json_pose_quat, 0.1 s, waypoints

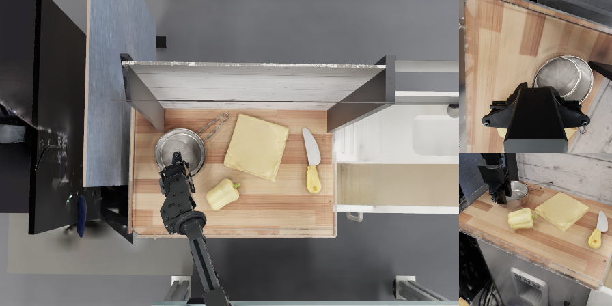R 332 144 44, 10 0 -99, 97 24 10, 22. Camera 323 63 1051, 5 0 -100, 2 -100 0
{"arm": {"position": [0.332, 0.144, 0.044], "rotation": [0.040, 0.616, 0.786, 0.032], "gripper": 0.022}}

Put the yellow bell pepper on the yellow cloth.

{"arm": {"position": [0.324, 0.132, 0.077], "rotation": [0.038, 0.588, 0.807, 0.034], "gripper": 0.051}}
